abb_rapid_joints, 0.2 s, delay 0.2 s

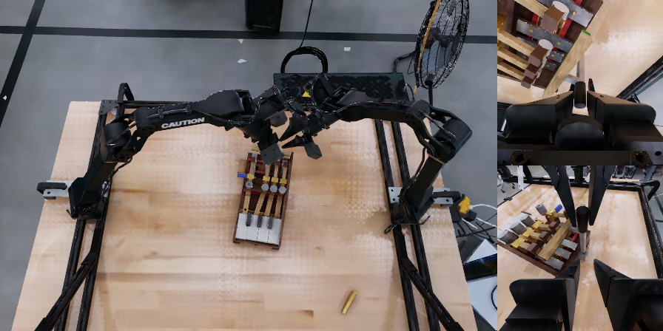R joints -43 101 60 -18 -42 -48, 190 -100 100, -22 73 -65, 96 28 -1, 20. L joints 19 127 117 -51 -1 -2, 170 -60 150, 17 -47 -87, 94 35 0, 13. Camera -321 20 1040, 42 -1 -91, 1 -100 2
T_ROB_R: MoveAbsJ [-43.3,101.3,59.6,-18.3,-42.2,-48.4], vmax, fine, tool0;
T_ROB_R: g_MoveTo 19.7;
T_ROB_L: MoveAbsJ [18.8,127.0,116.9,-50.7,-1.2,-1.7], vmax, fine, tool0;
T_ROB_L: g_MoveTo 12.6;

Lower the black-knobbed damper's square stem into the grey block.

T_ROB_R: MoveAbsJ [-43.3,102.6,62.3,-21.6,-41.5,-49.0], vmax, fine, tool0;
T_ROB_R: g_MoveTo 19.8;
T_ROB_L: MoveAbsJ [19.1,126.6,115.2,-49.1,-0.9,-2.7], vmax, fine, tool0;
T_ROB_L: g_MoveTo 0.0;
